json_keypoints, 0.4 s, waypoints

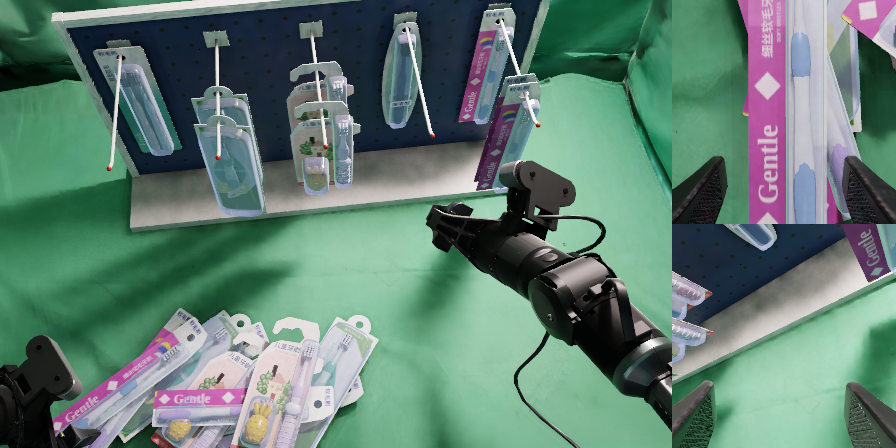R 383 -130 203, 69 31 -66, -12 -84 -53, 68. L 201 351 57, 25 -35 -90, -79 -62 2, 65. Camera -8 4 908, 49 2 -87, 0 -100 -2
{"right": {"points": [300.5, -167.9, 281.5, 387.9, -93.1, 225.9, 377.5, -167.1, 179.5]}, "left": {"points": [170.6, 392.6, 165.0, 167.9, 324.5, 57.6, 234.3, 376.9, 56.0]}}

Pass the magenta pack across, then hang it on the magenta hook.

{"right": {"points": [296.6, -159.5, 277.1, 380.6, -85.1, 215.8, 364.8, -158.6, 168.9]}, "left": {"points": [170.4, 392.5, 164.6, 168.2, 324.6, 57.1, 233.7, 376.4, 55.6]}}
